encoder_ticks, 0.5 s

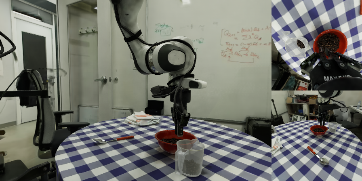R joints 0 31 -12 -112 9 143 25, 601 -119 85, -2 1 -100, 66 75 0, 19. Camera 40 -391 294, 75 65 -8, 66 -76 0
2048,2404,1916,769,2156,3670,2332,19

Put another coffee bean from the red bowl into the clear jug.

2047,2422,1916,779,2157,3690,2338,18
